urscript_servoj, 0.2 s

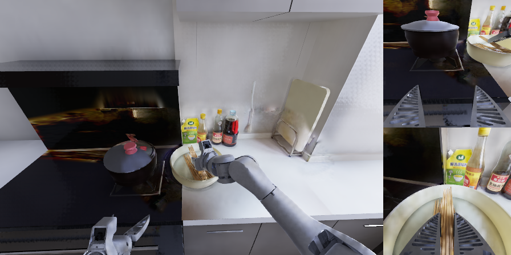R joints -29 -17 -33 -103 45 -51 -31, 686 -2 85, 79 25 -57, 31 -95 0, 30. L joints 110 0 -4 -149 -2 28 -3, 378 250 67, 87 0 -50, 0 -100 0, 119. Base. Camera 48 26 642, 87 0 -50, -1 -100 0
servoj([-0.5117, -0.3043, -0.5810, -1.7993, 0.7859, -0.8939, -0.5413]) # right
rq_move(191) # right
servoj([1.9271, -0.0048, -0.0713, -2.5926, -0.0342, 0.4871, -0.0439]) # left
rq_move(3) # left
set_base([0.000, 0.000, 0.0000])

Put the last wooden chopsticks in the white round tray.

servoj([-0.5192, -0.3088, -0.5977, -1.7713, 0.7669, -0.8551, -0.5218]) # right
rq_move(196) # right
set_base([0.000, 0.000, -0.0005])
